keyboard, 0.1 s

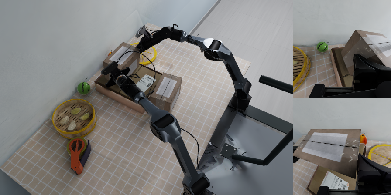R -65 941 1077, -78 63 7, 25 22 94, 0. L -171 943 898, -40 46 79, 78 -29 56, 0. Camera 1140, 0 79 62, 100 0 0

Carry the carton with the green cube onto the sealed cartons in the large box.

R> d1 f1 w2 L> a1 f1
